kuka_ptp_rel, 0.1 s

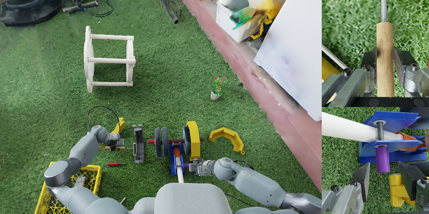R joints -47 31 -31 120 -7 -32 -36, 285 -94 206, 19 42 -89, 96 9 25, 39. L joints 20 -38 49 -61 -6 6 50, 418 365 56, 0 -21 -98, -99 -10 2, 20. Camera 63 58 1472, 43 2 -90, 3 -100 -1

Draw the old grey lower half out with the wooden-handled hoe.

R: GRIP(39.6)
L: PTP_REL {A1 -0.01, A2 0.04, A3 -0.01, A4 -0.07, A5 0.01, A6 0.03, A7 0.02}
L: GRIP(0.0)
